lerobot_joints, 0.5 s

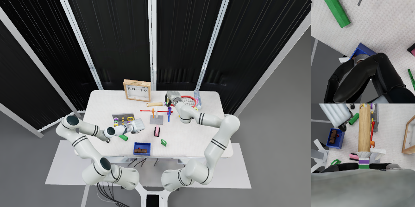R joints 74 -48 49 -109 51 54 -84, 467 -85 316, -10 58 -81, 99 13 -3, 19, tips -15 99 106, -32 118 133, -29 87 77, -41 86 60, -60 81 54. L joints -60 -56 -20 -125 11 28 96, 337 120 146, -20 12 -97, 49 -85 -20, 32, tips 17 93 113, 42 119 139, 36 84 80, 49 85 63, 64 81 53. Camera -173 -37 1255, 56 2 -83, 3 -100 -1
{"right_j1.pos": 73.5, "right_j2.pos": -48.4, "right_j3.pos": 48.9, "right_j4.pos": -109.3, "right_j5.pos": 50.6, "right_j6.pos": 53.7, "right_j7.pos": -83.7, "right_grip.pos": 19, "right_thumb_x.pos": -14.7, "right_thumb_y.pos": 98.7, "right_thumb_z.pos": 105.7, "right_index_x.pos": -32.1, "right_index_y.pos": 117.6, "right_index_z.pos": 133.1, "right_middle_x.pos": -28.6, "right_middle_y.pos": 87.0, "right_middle_z.pos": 77.4, "right_ring_x.pos": -40.8, "right_ring_y.pos": 85.8, "right_ring_z.pos": 59.8, "right_little_x.pos": -59.9, "right_little_y.pos": 81.0, "right_little_z.pos": 54.4, "left_j1.pos": -60.0, "left_j2.pos": -55.9, "left_j3.pos": -19.9, "left_j4.pos": -125.3, "left_j5.pos": 11.0, "left_j6.pos": 27.7, "left_j7.pos": 96.5, "left_grip.pos": 31, "left_thumb_x.pos": 17.1, "left_thumb_y.pos": 93.4, "left_thumb_z.pos": 113.1, "left_index_x.pos": 41.8, "left_index_y.pos": 119.1, "left_index_z.pos": 138.7, "left_middle_x.pos": 35.6, "left_middle_y.pos": 84.3, "left_middle_z.pos": 80.5, "left_ring_x.pos": 48.5, "left_ring_y.pos": 85.4, "left_ring_z.pos": 63.3, "left_little_x.pos": 64.2, "left_little_y.pos": 81.0, "left_little_z.pos": 53.3}

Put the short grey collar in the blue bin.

{"right_j1.pos": 73.5, "right_j2.pos": -48.4, "right_j3.pos": 48.9, "right_j4.pos": -109.3, "right_j5.pos": 50.6, "right_j6.pos": 53.7, "right_j7.pos": -83.7, "right_grip.pos": 0, "right_thumb_x.pos": -14.8, "right_thumb_y.pos": 98.5, "right_thumb_z.pos": 106.1, "right_index_x.pos": -32.1, "right_index_y.pos": 117.1, "right_index_z.pos": 132.9, "right_middle_x.pos": -28.6, "right_middle_y.pos": 87.0, "right_middle_z.pos": 77.4, "right_ring_x.pos": -40.8, "right_ring_y.pos": 85.8, "right_ring_z.pos": 59.8, "right_little_x.pos": -59.9, "right_little_y.pos": 81.0, "right_little_z.pos": 54.4, "left_j1.pos": -56.4, "left_j2.pos": -60.6, "left_j3.pos": -17.3, "left_j4.pos": -125.0, "left_j5.pos": 20.1, "left_j6.pos": 22.6, "left_j7.pos": 102.4, "left_grip.pos": 0, "left_thumb_x.pos": 17.1, "left_thumb_y.pos": 93.3, "left_thumb_z.pos": 113.2, "left_index_x.pos": 41.8, "left_index_y.pos": 119.0, "left_index_z.pos": 138.6, "left_middle_x.pos": 35.6, "left_middle_y.pos": 84.3, "left_middle_z.pos": 80.4, "left_ring_x.pos": 48.5, "left_ring_y.pos": 85.4, "left_ring_z.pos": 63.3, "left_little_x.pos": 64.1, "left_little_y.pos": 81.0, "left_little_z.pos": 53.2}
